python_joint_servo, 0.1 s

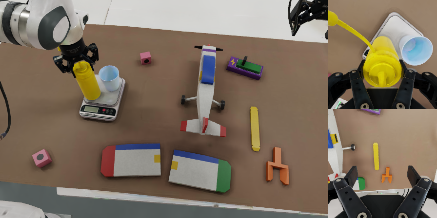R joints 1 0 3 -87 -1 87 9, 549 -366 373, -2 -3 -100, -7 -100 3, 88. L joints -4 -9 -9 -124 -1 117 -42, 501 327 182, -1 1 -100, 54 -84 -1, 62. Camera -4 8 856, 49 3 -87, 9 -100 2
right.servo_j([0.015, 0.002, 0.050, -1.524, -0.023, 1.517, 0.151])
right.gripper.move(0.088)
left.servo_j([-0.076, -0.159, -0.151, -2.169, -0.025, 2.044, -0.734])
left.gripper.move(0.062)

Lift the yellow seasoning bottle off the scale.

left.servo_j([-0.060, -0.181, -0.137, -2.120, -0.029, 1.974, -0.713])
left.gripper.move(0.021)
